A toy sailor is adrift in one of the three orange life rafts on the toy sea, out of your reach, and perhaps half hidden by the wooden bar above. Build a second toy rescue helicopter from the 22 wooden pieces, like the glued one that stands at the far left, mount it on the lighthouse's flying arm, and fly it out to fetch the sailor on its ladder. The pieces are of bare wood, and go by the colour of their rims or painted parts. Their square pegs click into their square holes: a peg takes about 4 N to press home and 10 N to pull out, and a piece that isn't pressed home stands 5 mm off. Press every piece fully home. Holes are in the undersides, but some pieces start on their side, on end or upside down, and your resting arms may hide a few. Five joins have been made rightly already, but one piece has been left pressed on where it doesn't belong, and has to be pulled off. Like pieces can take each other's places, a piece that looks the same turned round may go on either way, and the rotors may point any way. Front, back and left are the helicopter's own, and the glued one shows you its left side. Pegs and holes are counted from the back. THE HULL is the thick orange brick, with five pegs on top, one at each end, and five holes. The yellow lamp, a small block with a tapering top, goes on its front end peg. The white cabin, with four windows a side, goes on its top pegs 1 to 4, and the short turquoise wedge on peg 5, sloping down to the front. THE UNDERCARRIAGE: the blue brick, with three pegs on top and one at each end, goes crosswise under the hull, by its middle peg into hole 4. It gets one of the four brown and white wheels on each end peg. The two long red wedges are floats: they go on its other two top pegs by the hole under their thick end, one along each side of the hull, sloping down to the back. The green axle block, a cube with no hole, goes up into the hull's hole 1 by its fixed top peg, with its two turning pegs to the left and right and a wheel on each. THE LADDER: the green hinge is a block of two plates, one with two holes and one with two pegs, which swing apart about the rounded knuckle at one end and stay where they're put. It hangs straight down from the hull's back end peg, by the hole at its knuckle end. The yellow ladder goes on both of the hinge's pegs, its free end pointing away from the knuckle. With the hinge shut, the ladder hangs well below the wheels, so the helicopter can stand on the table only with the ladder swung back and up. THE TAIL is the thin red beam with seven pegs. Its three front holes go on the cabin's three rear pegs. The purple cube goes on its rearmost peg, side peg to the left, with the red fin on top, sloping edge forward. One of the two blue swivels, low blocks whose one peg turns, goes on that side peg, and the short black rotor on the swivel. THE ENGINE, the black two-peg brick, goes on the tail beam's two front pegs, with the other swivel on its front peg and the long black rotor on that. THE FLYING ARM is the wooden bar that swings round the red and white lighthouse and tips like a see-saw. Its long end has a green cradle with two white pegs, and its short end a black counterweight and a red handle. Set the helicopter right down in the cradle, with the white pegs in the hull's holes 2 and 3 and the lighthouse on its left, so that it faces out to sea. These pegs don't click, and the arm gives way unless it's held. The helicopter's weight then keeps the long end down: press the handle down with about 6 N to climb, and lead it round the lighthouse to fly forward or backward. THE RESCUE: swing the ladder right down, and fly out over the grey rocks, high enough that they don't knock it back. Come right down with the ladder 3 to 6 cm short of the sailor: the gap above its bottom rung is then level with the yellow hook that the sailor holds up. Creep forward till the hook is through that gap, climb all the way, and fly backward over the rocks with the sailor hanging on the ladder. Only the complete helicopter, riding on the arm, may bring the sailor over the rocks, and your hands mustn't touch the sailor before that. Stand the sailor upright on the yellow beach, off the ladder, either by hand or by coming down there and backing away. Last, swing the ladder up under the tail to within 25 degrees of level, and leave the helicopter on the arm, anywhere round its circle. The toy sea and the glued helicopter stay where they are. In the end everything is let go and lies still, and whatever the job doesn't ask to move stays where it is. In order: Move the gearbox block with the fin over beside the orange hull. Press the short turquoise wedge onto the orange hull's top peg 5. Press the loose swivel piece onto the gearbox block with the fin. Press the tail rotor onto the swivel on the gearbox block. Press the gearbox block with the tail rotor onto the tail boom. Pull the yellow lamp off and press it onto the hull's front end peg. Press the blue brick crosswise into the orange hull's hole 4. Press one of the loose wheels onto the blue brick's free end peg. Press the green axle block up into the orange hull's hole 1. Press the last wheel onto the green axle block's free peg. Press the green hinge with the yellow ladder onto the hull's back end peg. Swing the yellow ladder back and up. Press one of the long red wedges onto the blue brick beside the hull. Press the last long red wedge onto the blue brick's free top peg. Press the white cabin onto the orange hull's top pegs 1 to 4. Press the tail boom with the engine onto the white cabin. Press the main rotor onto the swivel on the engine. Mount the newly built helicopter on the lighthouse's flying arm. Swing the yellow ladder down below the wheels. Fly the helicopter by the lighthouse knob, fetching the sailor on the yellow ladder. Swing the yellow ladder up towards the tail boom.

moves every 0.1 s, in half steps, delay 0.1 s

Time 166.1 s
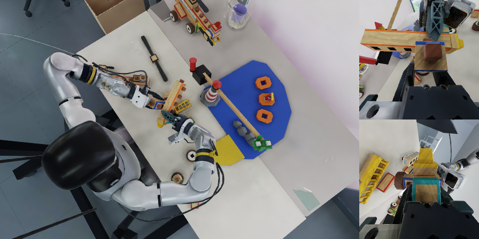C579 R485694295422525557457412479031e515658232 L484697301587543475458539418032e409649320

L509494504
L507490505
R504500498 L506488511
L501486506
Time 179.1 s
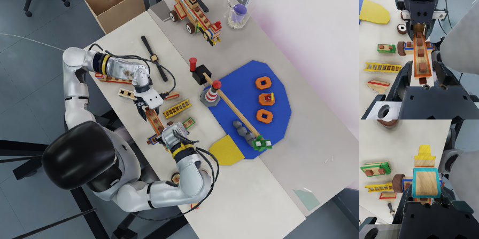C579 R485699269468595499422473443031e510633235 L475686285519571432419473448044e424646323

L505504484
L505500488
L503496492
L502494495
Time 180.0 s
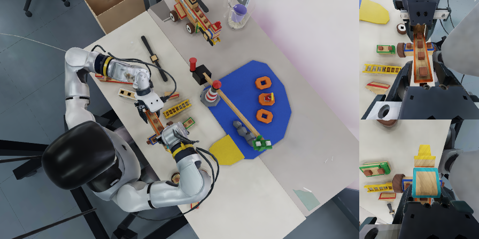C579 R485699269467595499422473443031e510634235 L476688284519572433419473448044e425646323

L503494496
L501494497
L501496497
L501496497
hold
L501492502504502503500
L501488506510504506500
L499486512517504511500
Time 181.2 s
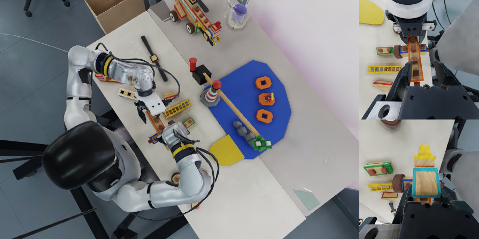C579 R486699270470595501421475443031e510634235 L476681283508580440416473453044e431641322

R494498497 L507500530529486512500
R495500498 L508506528520486508500
R497500499 L506510524512488505500
L506512524508488503500
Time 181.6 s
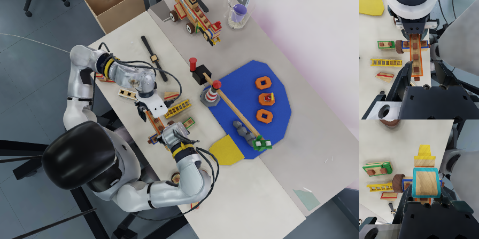C579 R486699270469595500422475443031e510634236 L476680284505585448419473448044e434637321

L507512521507490501500
L507510521507490501500
L507510521507492501500
L507508517507492501500
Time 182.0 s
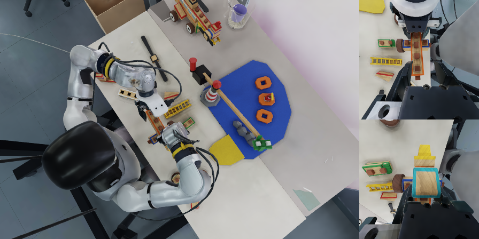C579 R486699270469595500422475443031e510634236 L476680286506586449420473446044e434638321

L503506510504496500500
L502502504
hold
hold
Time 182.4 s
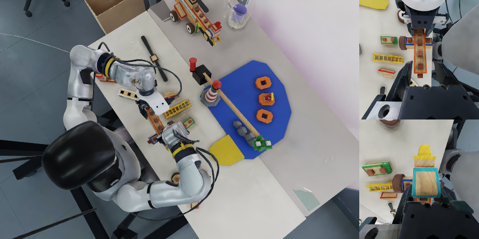C579 R486699270469595500422475443031e510634236 L476681287507587451421474444044e434638321

hold
L503508501503498496500
L506516503504498495500
L503524494
L503526485
L502528478
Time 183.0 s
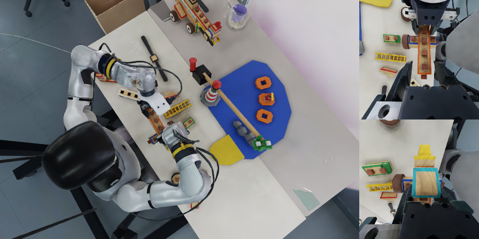C579 R486699270469595500422475443031e510634236 L478685287509588454422478442044e435639321

L500528475
L500516482
L500514482
L501514484
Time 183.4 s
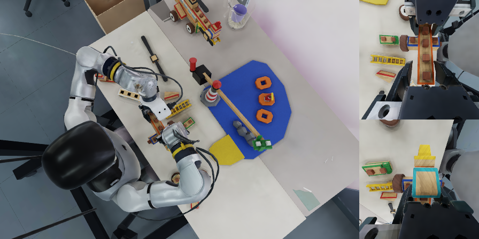C579 R486699270469595500422475443031e510634236 L478689285510588454422478442044e437642321

L498516483
L498510488
L498508488
L500508487
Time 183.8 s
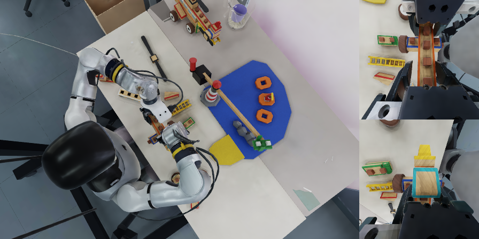C579 R486699270469595500422475443031e510634236 L479692284510588454422478442044e438643321

L499512485
L499512485
L498506488
L497502490
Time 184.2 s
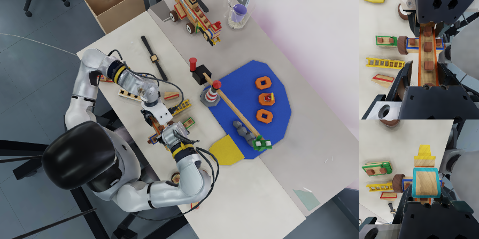C579 R486699270469595500422475443031e510634236 L479694282510588454422478442044e439644321

L496500493
L496498493
L496498493
L495498494
L496498493
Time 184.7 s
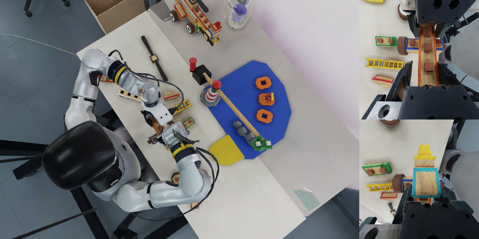C579 R486699270469595500422475443031e510634236 L479694282509588454422478442044e439644321

L498498496
hold
hold
hold
L500500500499500498460
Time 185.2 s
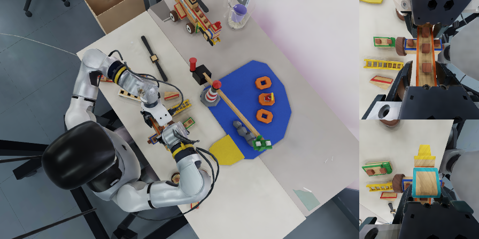C579 R486699270469595500422475443031e510634236 L479694281509588453421477443044e439645321

L500500500500500500460
L500500500500500500469
L500500500500498500469
L500500500502500499469
hold
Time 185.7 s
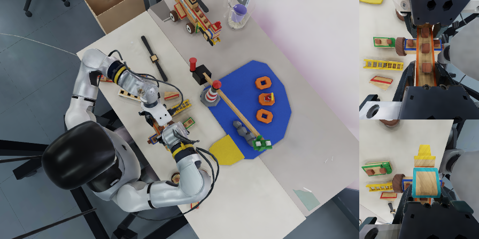C579 R485699269469595500422474443031e510634236 L478694281509588453421477443032e439645321

hold
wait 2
R500500500500500500514
R500500500500500500513
R500500500500500500511
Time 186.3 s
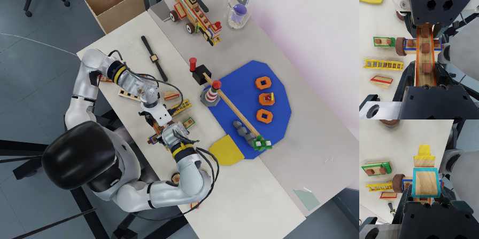C579 R486699270469595500422475443042e510634236 L478695282509588454421478442032e439645321

hold
hold
hold
hold
hold
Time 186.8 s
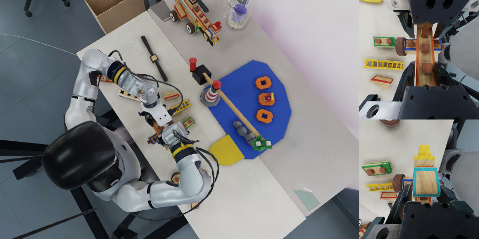C579 R486699270469595500422475443043e510633235 L478694281509588454421478443032e439644321

R502494499
R504488500
R509474500
R512462501
R519450501
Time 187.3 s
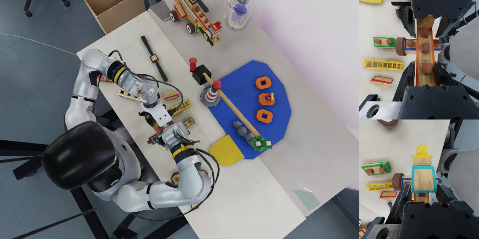C579 R486695269467594500422473443043e510632234 L478694281509588453421478443032e439644321

R522444502
R517462502
R510482502
R505496502 L483492520507500510490
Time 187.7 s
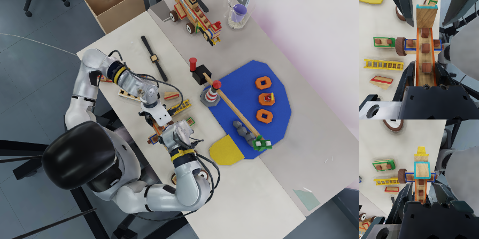C579 R488689269467594500422473443043e509628232 L478694281509588453421478443032e439643321

R505498504 L469486539517500520490
R505498504 L455474560527494529490
R505498504 L448468568529488534490
R504498503 L442448569528474535490
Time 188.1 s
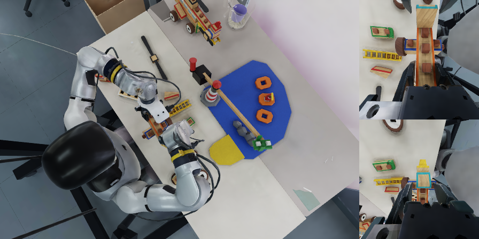C579 R488688269467595500422473443043e509628232 L472688289498593464425475439032e436637320

L440438566525464534490
L449432570523448517490
L459436573522440502490
R520508499494510492500 L488470585520446483490
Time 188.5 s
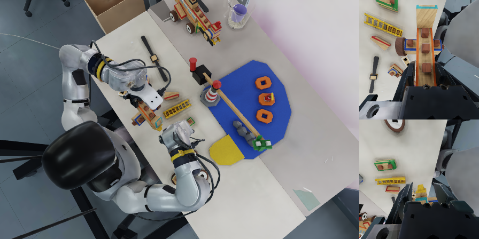C579 R489688269468595500422474443043e508628232 L464675300498597476446479419032e429630317

R540514495490518485500 L514508590518460475490
R566544483480530474500 L542532571508472473490e483520511
R580568471476536467500 L562532544499480473490e503518510
R584582454469536462523 L567530516487482475490
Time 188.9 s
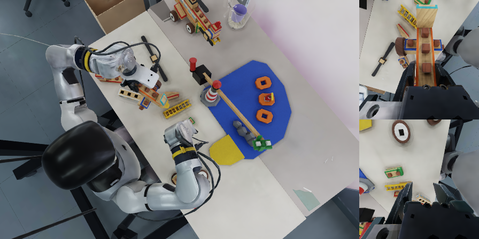C579 R498694268481598496412481456043e509630234 L469677312517597484460492409032e423631318

R579578440466534461523 L566528510483480477490
R568570437468524465513 L567512508486480473490
R558564438473518469500 L563506508489478474490
R537558451481512481500e505524513 L555502510491480478490
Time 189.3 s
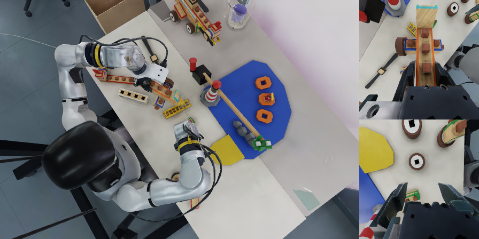C579 R511707259501598480404496472066e510636239 L479682313532592478470488405032e426635320

R519556463488508490500e504522512 L548502509492480480490
R506538477495504498500 L531500507495488487490
R501520484 L515498503498494492490
R499506489 L505496502
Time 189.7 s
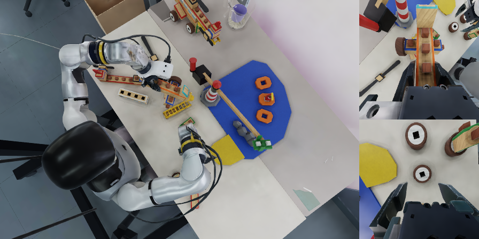C579 R513714256505597476403499474066e511639240 L485682314541589478477486404032e427637321

R497504490
R497504490
R497504490
R498504492
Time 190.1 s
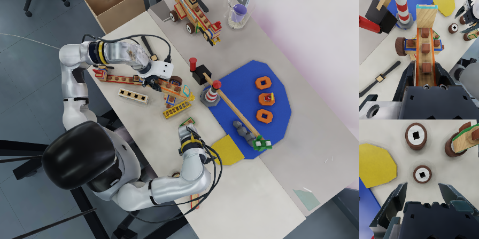C579 R513714255505597476403499474066e511639240 L485682314541588478477487404032e427637321

R497502495
hold
hold
hold
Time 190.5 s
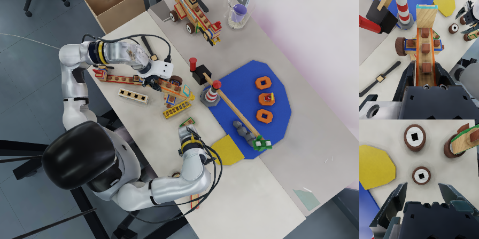C579 R513714254504597475403498475066e511639240 L485682314541588478477487404032e427637321

hold
R504506498498488501500
R507512496498476501500
R509524495500478500500
R509530495500488500500
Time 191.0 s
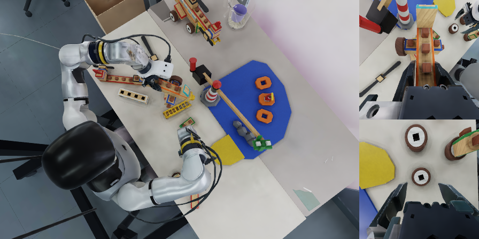C579 R513716253505597475406497467066e512640240 L485682314542588478477487404032e427637321

R507522496
R509520500
R509520500
R508522498
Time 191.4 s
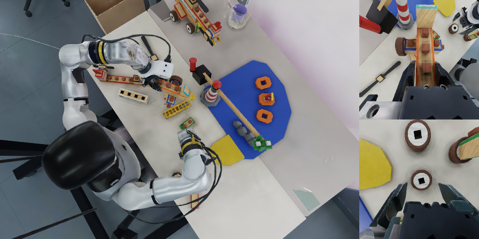C579 R513720252504596474406494467066e512643240 L485682314542588478477487404032e427637321

R507514501
R507512501
R507514501
R506516499
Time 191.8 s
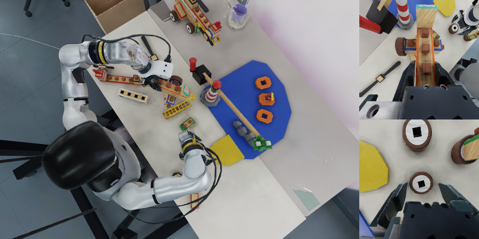C579 R513723251504597474406495467066e513645240 L485682314542588478477487404032e427637321

R506516499
R507510501
R506504503
R506502503
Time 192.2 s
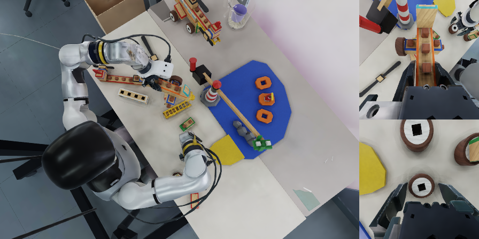C579 R514725251504597474406495467066e513646240 L485682314542588478477487404032e427637321

R505502502
R504500503
R504500503
hold
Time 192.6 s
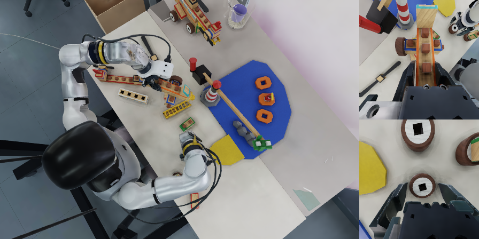C579 R514725251504597474406495466066e513647240 L485682314542588478477487404032e427637321

hold
hold
hold
hold
R500500500501500497460 L515502508
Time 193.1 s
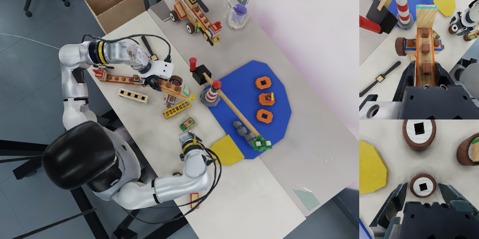C579 R514725251505597475406496466066e513647240 L485682314542588478477487404032e428637321

R500500500500500500460 L530502514497500499490
R497500499500500500465 L537502523
R497500499499500503467 L535504531
R497500499500500500467 L527502531
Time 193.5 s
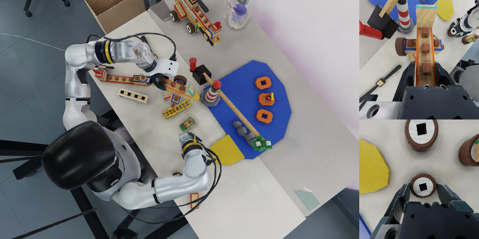C579 R515725251507597475406497465052e513646240 L491682316542587475476484404032e432637321

R498500501500500500467 L523500526504498503490
R495470498497504504490 L512500519
R494440497495508507490 L504498512
R477436487490524519490 L499498507
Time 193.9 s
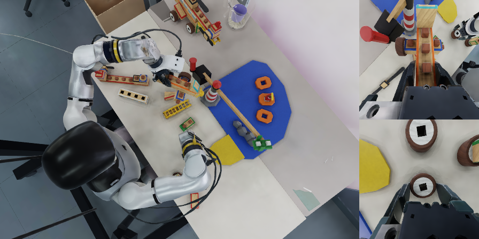C579 R515721252505596474406496467052e513645239 L494683319541588476477484404032e436637320

R463452477485538528490 L500498504
R448468478485550540490 L500498504
R443470487487556543490
R441472499489558549490
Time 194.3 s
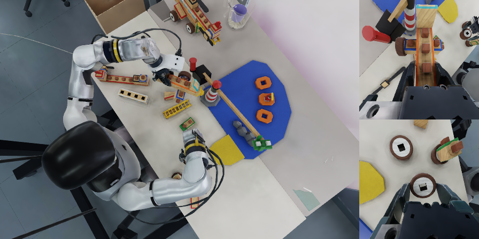C579 R507714248479592468404475492052e512641238 L494682319541588477477485404032e436637320

R440470507490560550490
R444468518495560550490
R449464527497560549490
R455458539500560552490
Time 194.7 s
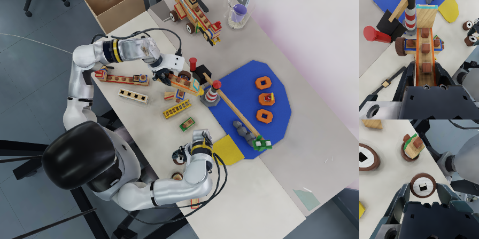C579 R497708250443579478418448525052e513642237 L494682320541588477477485404032e436637320

R462454547503562553490e502506499
R470450554509560552490e501504497
R473448557512558553490
R478442561517556554490
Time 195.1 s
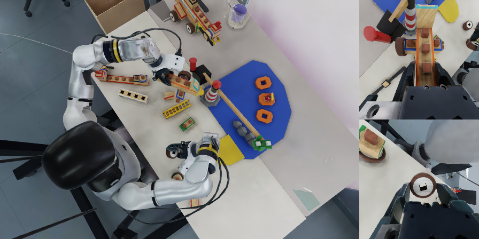C579 R490700259418557505451426546052e514644235 L494682320541588477477485404032e436637320

R482440557520554555490
R487434557523552556490
R491428557527552556490
R496426552528552558490
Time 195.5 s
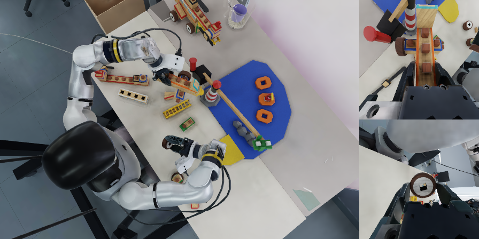C579 R488691267411526537493412546052e515647231 L494682320541588477477485404032e436637320

R501422549530552557490
R506422546527552556490
R513420543523554553490
R522430538512554553490
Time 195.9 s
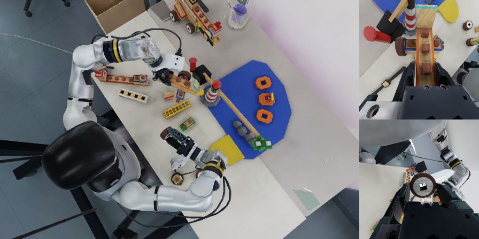C579 R489678275424492564534410528052e516648225 L494682320541588477477486404032e436637320

R528440533503554553490
R534454530490552555490
R538464525482550557490
R540480520474542561490
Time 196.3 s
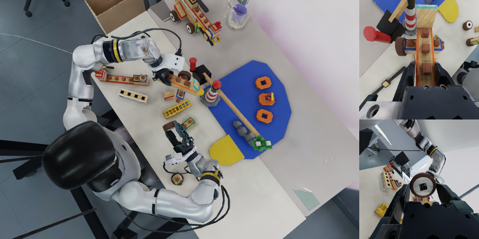C579 R493670279452475584566426516052e515647220 L494682320541588477477485404032e436637320

R541492514468538564490e497494477
R538504507466530568490e498502479
R534508505467526571490
R521520505469518575490
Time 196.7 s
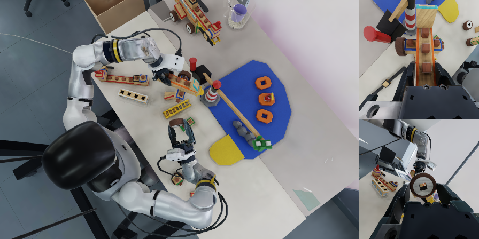C579 R499670281477480595590459513052e515646217 L494682320541588477477486404032e436637320

R517526502471518574490
R509532504475516577490
R504536507477516576490
R495544521485520574490
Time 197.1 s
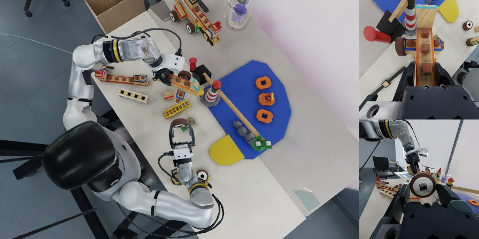C579 R501676282493490599600503507052e515651218 L494682320541588477477486404032e436637320

R490552532491526568490
R490540541503532553490
R498522544511538537490e489592517
R496510540514536527490e481586515
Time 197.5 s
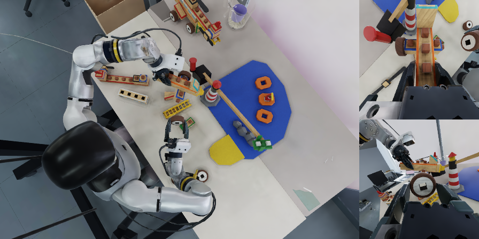C579 R499685287512496599593536490052e515661222 L494682320541588477477486404032e436637320

R493500538517532523490
R496498536515526519490
R499500537512522519490
R507500539508516511490
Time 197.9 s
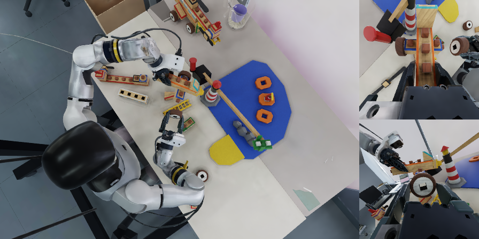C579 R498689294533493594581552475052e511675227 L494682320541588477477486404032e436637320

R509500543505510509490
R512500527502506504490
R507496512
R501494502
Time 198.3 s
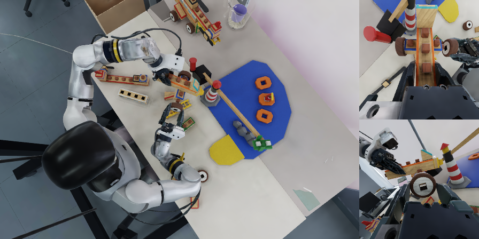C579 R499690299538493592579555472052e509678231 L494682320541588477477486404032e436637320

R498494501
R498494501
R498494501
R498494501
R498496501
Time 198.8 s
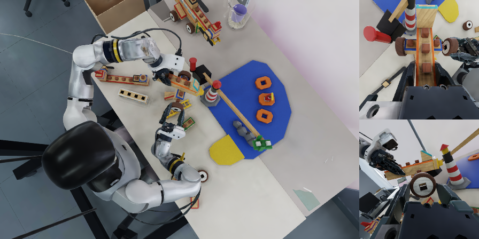C579 R499689299538492592579555473052e509678231 L494682320541588477477486404032e436637320

hold
hold
hold
R499498503496502505490
R500494504491506509490
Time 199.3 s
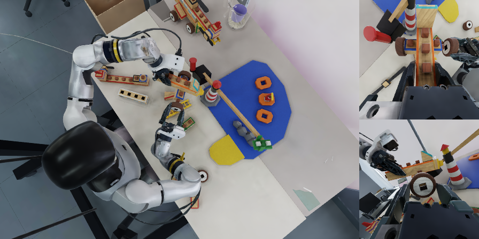C579 R499689299538492592578556473052e509678231 L494682320541588477477486404032e436637320

R501498506490506507490
R502502508495502503490
R504504507
R504502507
